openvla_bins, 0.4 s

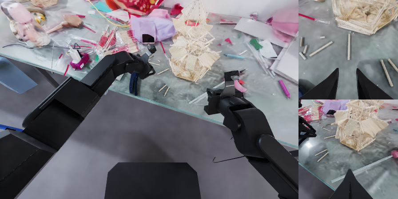R 215 -30 479, -16 -50 85, 98 -16 9, 0. L 12 -141 646, 61 3 80, 53 73 -43, 29. Base. Camera 538, 0 -50 -87

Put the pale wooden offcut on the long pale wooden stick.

128 128 128 128 128 128 0 133 124 129 134 130 129 77 128 128 128
